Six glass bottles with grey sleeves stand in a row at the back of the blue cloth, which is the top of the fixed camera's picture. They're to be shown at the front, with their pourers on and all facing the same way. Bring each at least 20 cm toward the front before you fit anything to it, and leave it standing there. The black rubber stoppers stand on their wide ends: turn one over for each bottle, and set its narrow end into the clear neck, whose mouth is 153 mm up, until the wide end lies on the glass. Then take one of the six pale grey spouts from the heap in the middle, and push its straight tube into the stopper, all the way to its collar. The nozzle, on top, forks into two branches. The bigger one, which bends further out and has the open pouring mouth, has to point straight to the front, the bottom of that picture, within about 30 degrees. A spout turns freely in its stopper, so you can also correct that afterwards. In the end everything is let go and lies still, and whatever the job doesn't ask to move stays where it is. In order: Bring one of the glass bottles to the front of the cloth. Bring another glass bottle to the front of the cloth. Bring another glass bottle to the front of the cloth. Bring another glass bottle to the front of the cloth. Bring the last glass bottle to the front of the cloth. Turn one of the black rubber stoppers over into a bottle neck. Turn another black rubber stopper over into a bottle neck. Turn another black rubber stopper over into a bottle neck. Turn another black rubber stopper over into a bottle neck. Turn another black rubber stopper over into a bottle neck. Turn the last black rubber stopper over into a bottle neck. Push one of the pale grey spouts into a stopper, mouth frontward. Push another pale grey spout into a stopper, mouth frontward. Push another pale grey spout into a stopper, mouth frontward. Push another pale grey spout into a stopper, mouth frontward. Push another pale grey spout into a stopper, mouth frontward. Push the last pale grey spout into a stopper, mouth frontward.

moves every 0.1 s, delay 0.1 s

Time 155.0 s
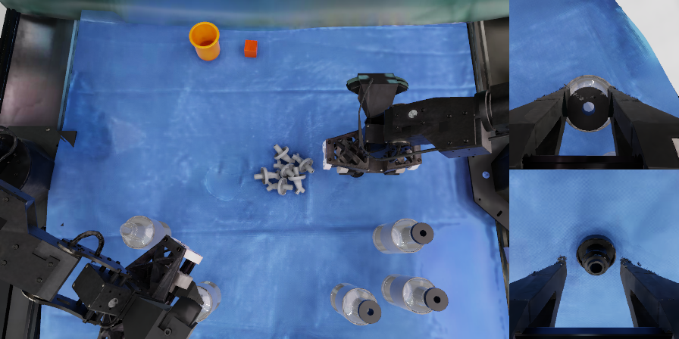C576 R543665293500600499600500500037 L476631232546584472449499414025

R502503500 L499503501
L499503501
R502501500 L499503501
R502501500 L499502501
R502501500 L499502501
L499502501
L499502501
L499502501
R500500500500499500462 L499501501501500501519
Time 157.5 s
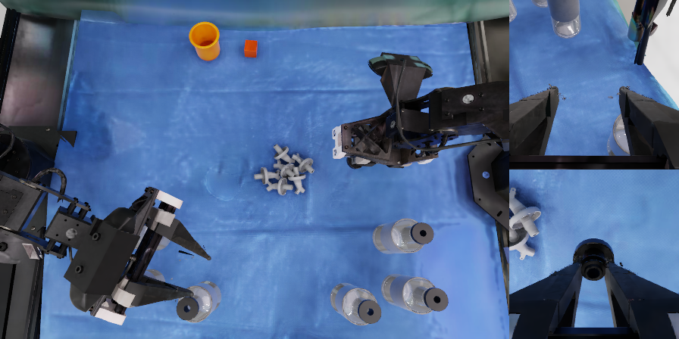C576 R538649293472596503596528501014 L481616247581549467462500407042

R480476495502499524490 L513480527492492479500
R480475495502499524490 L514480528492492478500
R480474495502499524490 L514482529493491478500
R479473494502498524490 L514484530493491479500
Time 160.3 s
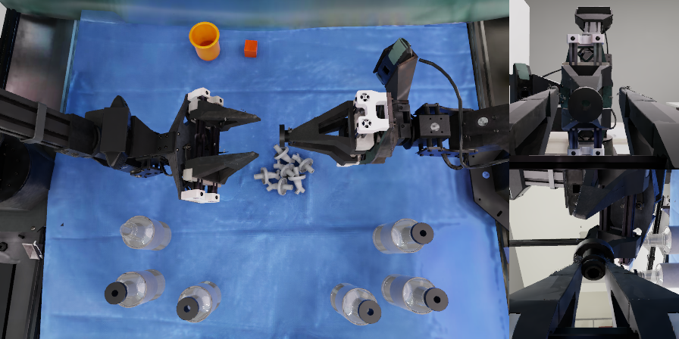C576 R507608290400503500503600500014 L498603288585448499499500400042

R495491497501499503490 L499497500
R496490497501499503490 L499498500
R497493497
R498495497
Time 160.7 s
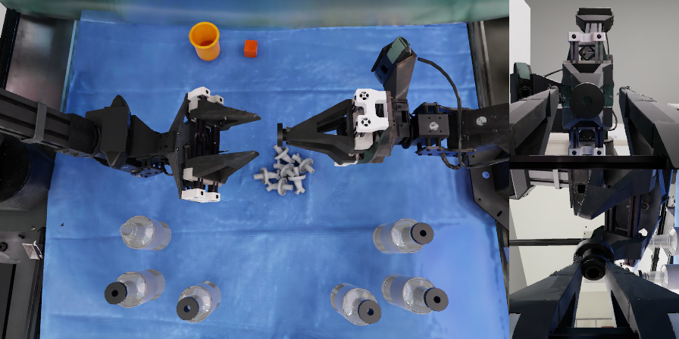C576 R506606290400501500501600500014 L498603288585448500499499400042

R499497498
hold
hold
hold
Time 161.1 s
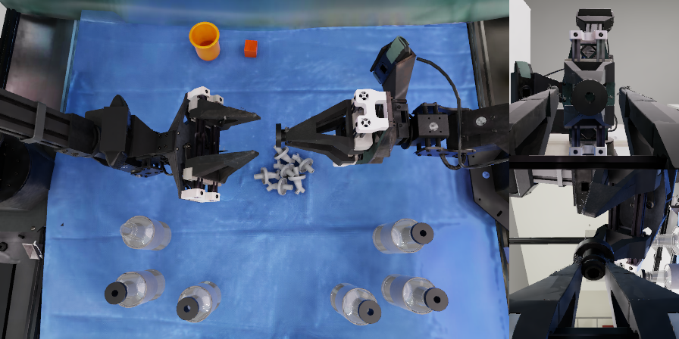C576 R506605289400500499500600500014 L498603288585447500499499400042

L507500499
L513500499
L516500498
L515504499
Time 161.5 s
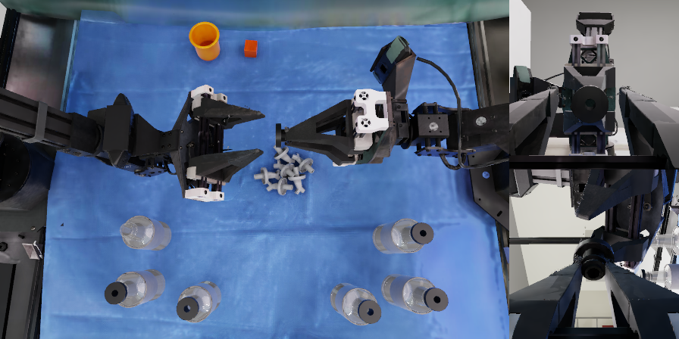C576 R506605289400500499500600500014 L500601288584446500500499400042

L513506499
L512506499
L512506498
L510506498
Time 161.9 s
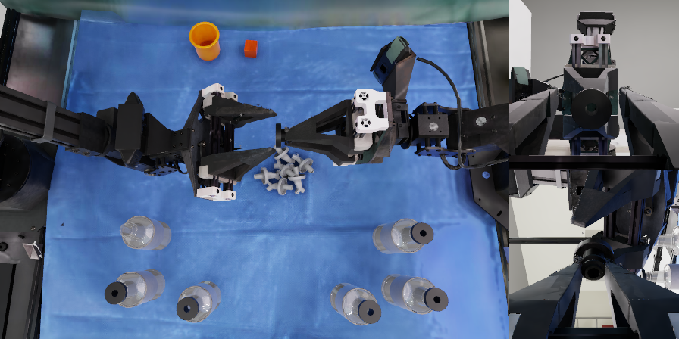C576 R506605289400500499500600500014 L504601289584446500500499400042

L509505498
L509506498
L507506498
L505506497
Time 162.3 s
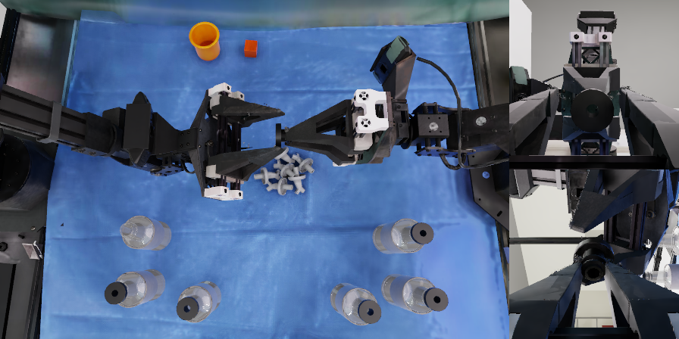C576 R506605289400500499500600500014 L506601289584446500500499400042

L503506497500501501460
L503506497500501501460
L503506498500501501472
L503505499500500501476
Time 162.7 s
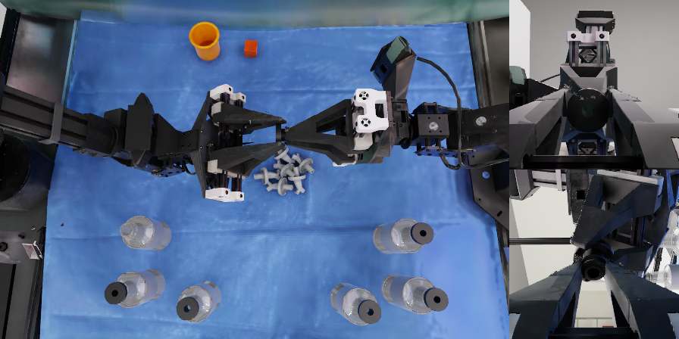C576 R506605289400500500500600500014 L506601288584446500499499400025

L503505500500500502476
L503505499500500502476
L503505500
L503505500
L502505500
L503505500
L503505500
L502505500
L503505500
L502505500
R500500500500500500530 L502505500
R500500500500500500530 L502505500
